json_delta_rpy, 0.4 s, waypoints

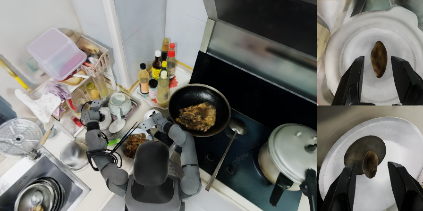R 396 39 27, 41 19 -89, 72 53 45, 35. L 379 339 58, 47 -7 -88, -15 -99 0, 33. Camera -115 -16 1017, 53 3 -85, 7 -100 1

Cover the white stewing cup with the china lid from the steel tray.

{"right": {"position": {"x": -1.8, "y": -47.9, "z": 155.1}, "rotation": {"roll": 17.5, "pitch": 6.9, "yaw": -18.8}, "grip": 0.42}, "left": {"position": {"x": -29.8, "y": -14.1, "z": 60.6}, "rotation": {"roll": -4.6, "pitch": -5.8, "yaw": 0.7}}}
